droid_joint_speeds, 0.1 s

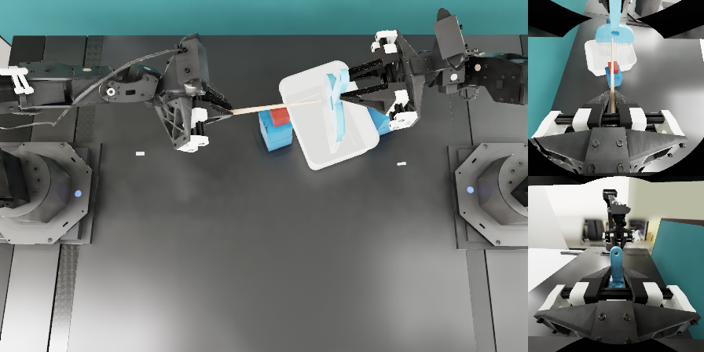R joints -49 -6 57 -64 -69 34, 133 -116 209, -14 99 0, 99 14 -1, 24. L joints 22 -13 42 -36 18 43, 113 78 165, 10 -73 -68, -99 -14 0, 6. Camera -161 0 815, 24 2 -97, 1 -100 -2

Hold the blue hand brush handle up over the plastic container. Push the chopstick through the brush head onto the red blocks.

[0.00, 0.00, 0.00, 0.00, -0.01, -0.01, 1.00, -0.03, 0.02, -0.03, 0.06, -0.01, -0.07, 1.00]
